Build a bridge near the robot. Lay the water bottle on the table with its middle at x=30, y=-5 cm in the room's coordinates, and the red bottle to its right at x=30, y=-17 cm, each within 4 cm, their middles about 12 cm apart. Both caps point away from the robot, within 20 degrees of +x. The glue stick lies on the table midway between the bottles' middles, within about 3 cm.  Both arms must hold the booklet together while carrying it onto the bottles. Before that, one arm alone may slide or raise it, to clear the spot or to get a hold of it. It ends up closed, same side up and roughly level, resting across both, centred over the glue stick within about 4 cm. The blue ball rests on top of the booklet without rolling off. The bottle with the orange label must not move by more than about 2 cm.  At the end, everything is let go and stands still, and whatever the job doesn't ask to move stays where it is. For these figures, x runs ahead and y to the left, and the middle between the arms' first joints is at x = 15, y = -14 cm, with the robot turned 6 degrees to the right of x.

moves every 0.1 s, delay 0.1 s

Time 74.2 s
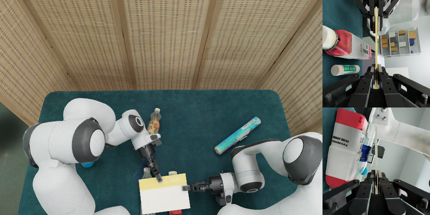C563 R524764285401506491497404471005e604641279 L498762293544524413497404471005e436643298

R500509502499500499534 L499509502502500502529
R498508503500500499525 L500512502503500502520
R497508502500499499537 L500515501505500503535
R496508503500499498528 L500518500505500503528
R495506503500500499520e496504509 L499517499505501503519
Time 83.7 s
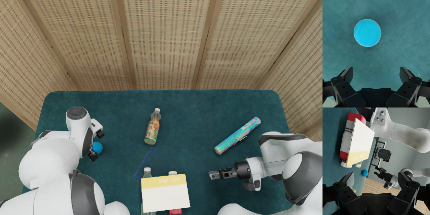C563 R551751296402516488488405471080e594629264 L411764324484597483574501433085e444621254

L522507547
L521509545
L515525533497500499500
L508539521496499499500
L504539512496499498500
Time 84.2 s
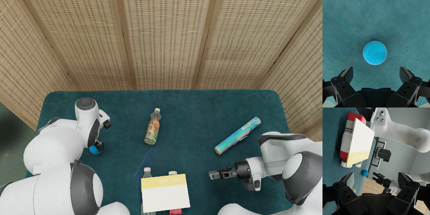C563 R551751296402516488488405471080e594629264 L417765336483597485574503432085e442623261

L501542507497499498500
L497543505
L494538504
L494534504
L496525505
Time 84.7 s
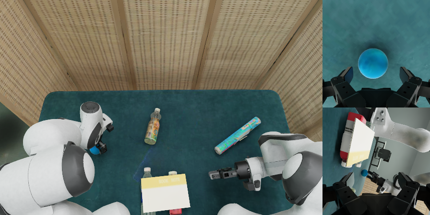C563 R551751296402516488488405471080e594629264 L417777336483597483574501432085e436627272

L498517507
L499511507
L499508507
L499507507500499500460
L499507507500499500460
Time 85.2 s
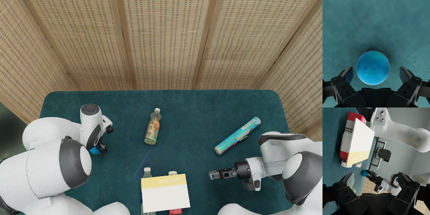C563 R551751296402516488488405471080e594629264 L417781336484597482574500433083e433628276

L499507506500499500460
L500506504500500500460
L500504502500500500460
L500502501500500500460
L500502500500500499460
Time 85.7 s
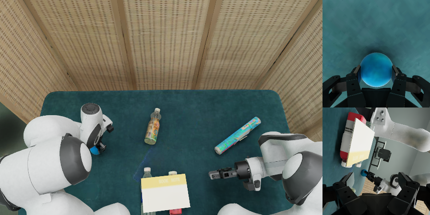C563 R551751296402516488488405471080e594629264 L416782337484597482574500433051e433629277

L500502500500500499460
L500502500500500499460
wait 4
L500490500
L500478500
L500460500
L500443498
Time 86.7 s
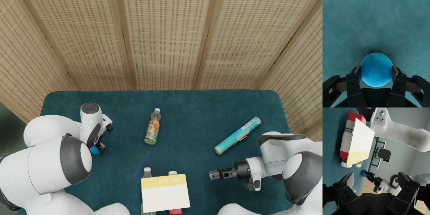C563 R551751296402516488488405471080e594629264 L416781338484597483575500434051e433629277

L500447494
L501458491
L503473488
L504485485
L505491484497501499490
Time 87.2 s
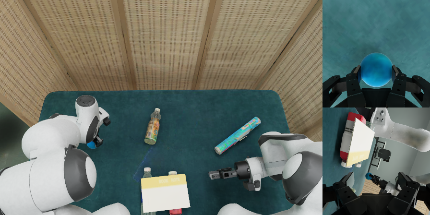C563 R551751296402516488488405471080e594629264 L415770341484597485575502434051e438625269

L505491485497501499490
L504491488
L501491492
L499493495
L498496498
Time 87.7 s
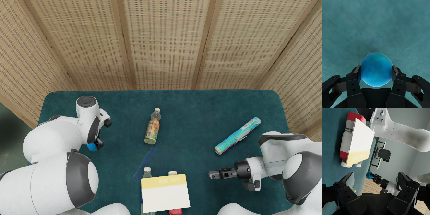C563 R551751296402516488488405471080e594629264 L417768337484597482574500433051e439624266

hold
L499502501
L500503502
L501503502
L501503502
L501503502
L501503502
L500503502
L500502503
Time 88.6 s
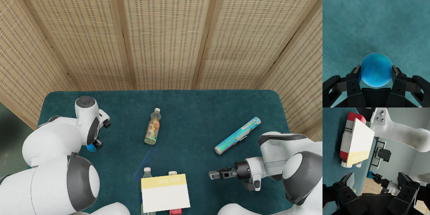C563 R551751296402516488488405471080e594629264 L416767336484597482574500433051e440624265

L500501503
L500500504
L499500504
L500500503
hold
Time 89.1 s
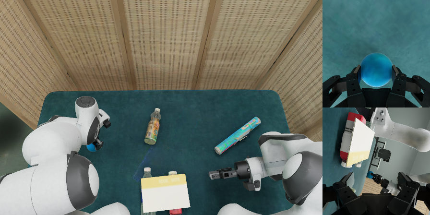C563 R551751296402516488488405471080e594629264 L416767337484597482574500433051e440624265

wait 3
L512493495500503500490
L525486490500506501490
L525486490500506501490
L531480483500507501490
L534475478500508501490
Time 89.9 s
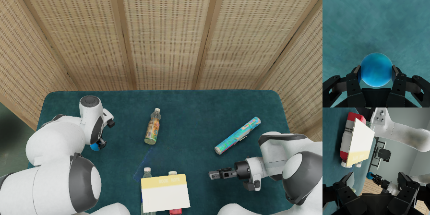C563 R551751296402516488488405471080e594629264 L421767338484597483572500430051e442623264

L537472473500509501490
L528475475500508502490
L529475473500509502490
L530476471500509502490
L535476469500510502490
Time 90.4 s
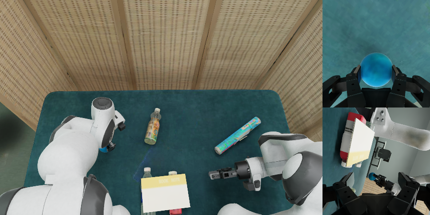C563 R551751296402516488488405471080e594629264 L434760333483597485565500424051e449621253

L528480473500508502490
L529480471500509502490
L529480470500509502490
L533480467500510502490
L526483472500508502490
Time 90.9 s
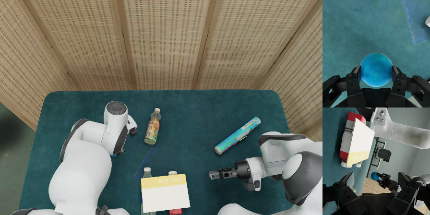C563 R551751296402516488488405471080e594629264 L447755327480597487557500418051e454621241

L527484470500509502490
L527485468500509502490
L532485465500510502490
L524487471500508502490
L525488469501509502490
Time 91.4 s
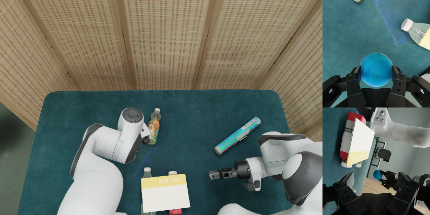C563 R551751296402516488488405471080e594629264 L460750319478597488548500412051e456623229

L525489468501509502490
L530489464500509502490
L522491469500508502490
L523492469501507502490
L523493467501507502490
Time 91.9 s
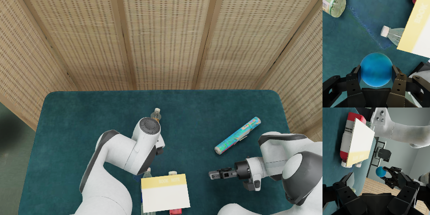C563 R551751296402516488488405471080e594629264 L472747310476597491538500407051e454625219

L527494463501508503490
L521495469501506503490
L521496468501506503490
L522497466501506503490
L525498463501506502490
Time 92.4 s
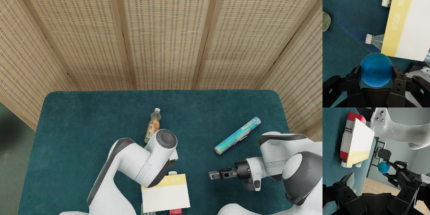C563 R551751296402516488488405471080e594629264 L483746301473596493527500404051e451627212

L519498469501504502490
L520501468501505502490
L520504468501505503490
L524507464500506503490
L518505471500504503490
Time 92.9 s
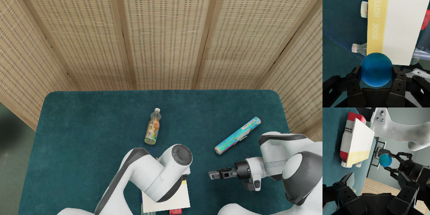C563 R551751296402516488488405471080e594629264 L493747290472596495519501402051e448628209

L514516477500503502490
L509524483
L507531487
L506533490499500501490
L503527492
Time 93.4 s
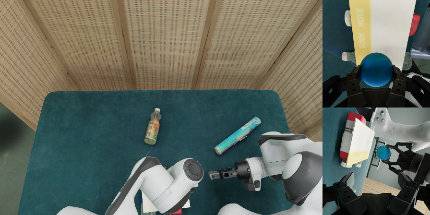C563 R551751296402516488488405471080e594629264 L498753283469595497513501401051e449627211

L500524496
L498520500
L496518502
L495516503
L494515504503499501490
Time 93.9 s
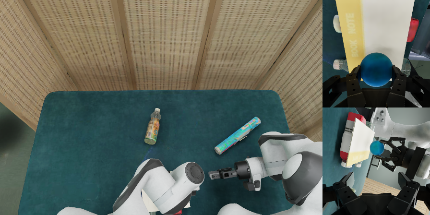C563 R551751296402516488488405471080e594629264 L500760281470595495513498401051e453625219

L494514504503499501490e510499506
L493513504503499501490
L493511504503499502490
L493508504503499501490
L494506504
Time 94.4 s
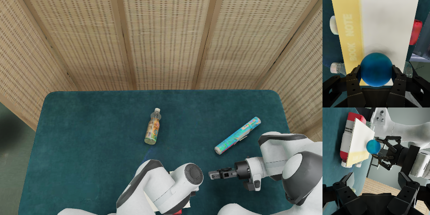C563 R551751296402516488488405471080e594629264 L500764281470595495513499401051e456624222

L494504504
L493503504503499501490
L493503504503499502490
L493503504503499502490
L493503504
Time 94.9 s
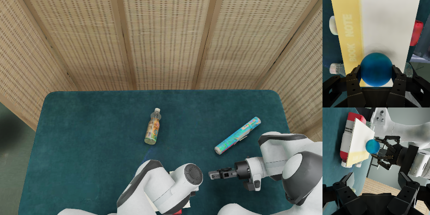C563 R551751296402516488488405471080e594629264 L500764281470595495514499401051e457624223

L495502503
L497501502
L498500501
hold
hold
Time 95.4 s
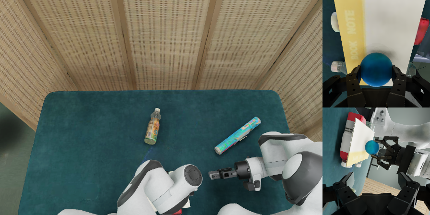C563 R551751296402516488488405471080e594629264 L499765282469595497514501401051e457624223

hold
hold
L500500500500501500514
L500500500500501500505
L500500500500500500513
L501501500500500499507
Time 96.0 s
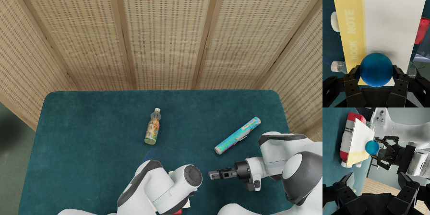C563 R551751296402516488488405471080e594629264 L499765282468595497514501401057e457624222

L501501500500500499516
L501501500499500499510
L501500500499500500513
L501499500499500500505
L502489500
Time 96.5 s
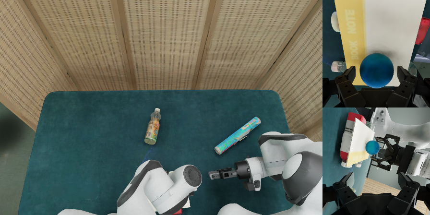C563 R551751296402516488488405471080e594629264 L499765282469595497514502401078e457624222

L502479500
L503463500
L504448499
L498439502
L491435506
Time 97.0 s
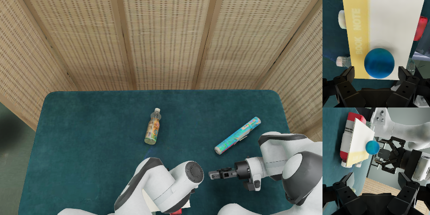C563 R551751296402516488488405471080e594629264 L499758283467594497515502401079e454625217

L478442512
L468449517
L473466511
L481479505
L488490498
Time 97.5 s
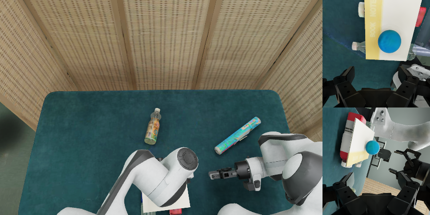C563 R551751296402516488488405471080e594629264 L492741290469595497516502401079e446630204

L492495496
L493496495
L494495496
L496495497
L497496498
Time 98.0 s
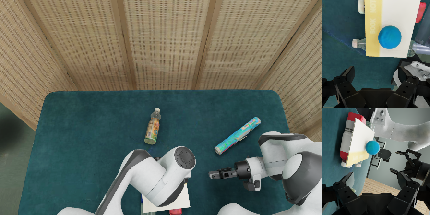C563 R551751296402516488488405471080e594629264 L490740289469595497515501401079e445632202

L499497499
hold
hold
L501501498
L501501498
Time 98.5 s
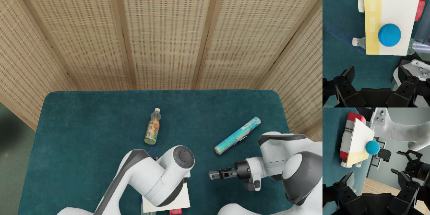C563 R551751296402516488488405471080e594629264 L490739289469595497514501401079e445632201

L501501499
hold
hold
hold
hold
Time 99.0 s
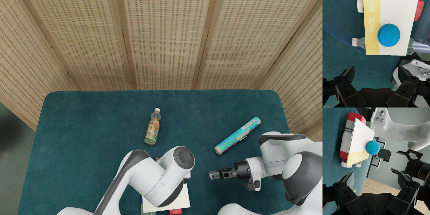C563 R551751296402516488488405471080e594629264 L490739289469595497514501401079e445632201

hold
hold
hold
hold
hold
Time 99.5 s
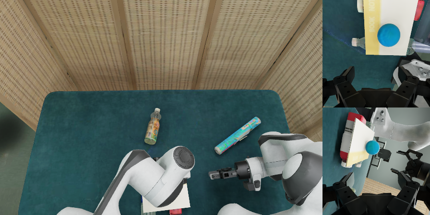C563 R551751296402516488488405471080e594629264 L490739289469595496514501401079e445632201

hold
hold
hold
hold
hold
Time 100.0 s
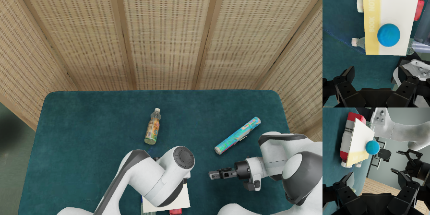C563 R551751296402516488488405471080e594629264 L490739289469595496514501401079e445632201

done
